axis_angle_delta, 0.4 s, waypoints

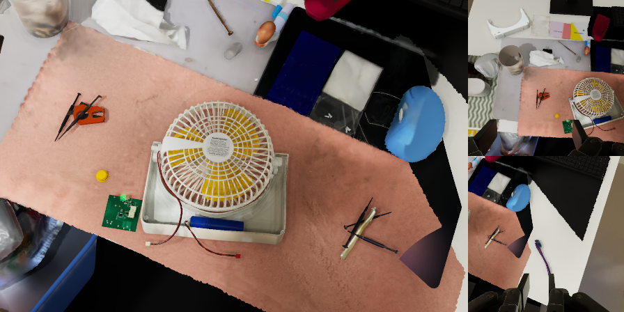R 355 -311 330, 35 8 -93, 31 -95 3, 26. L 346 351 395, 45 -2 -89, 0 -100 2, 88. Camera 153 48 867, 34 8 -94, 32 -95 4

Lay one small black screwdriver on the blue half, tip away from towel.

right position: 3.0 10.4 -12.9; rotation: -0.12 0.27 0.95 30.9; gripper: 2.6
